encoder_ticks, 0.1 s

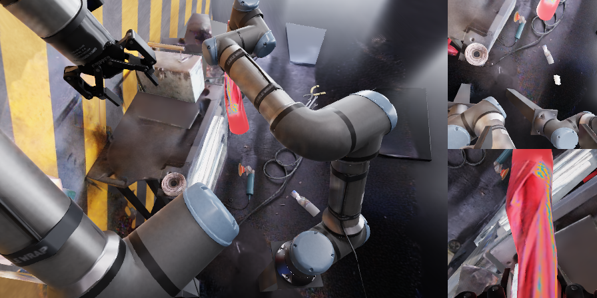R joints -65 -113 -66 -72 92 -190, 724 -50 1227, 28 17 -94, -57 82 -2, 45. L joints -51 -72 -48 -157 71 28, 241 163 1530, 11 -33 -94, 19 -92 34, 87. Camera -126 5 1850, 57 -2 -82, -6 -100 -2
1305,759,1298,1232,3094,-111,45,1466,1229,1503,257,2860,2364,87

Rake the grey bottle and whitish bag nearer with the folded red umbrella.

1222,664,1309,1358,3080,-102,6,1466,1229,1503,257,2860,2364,87
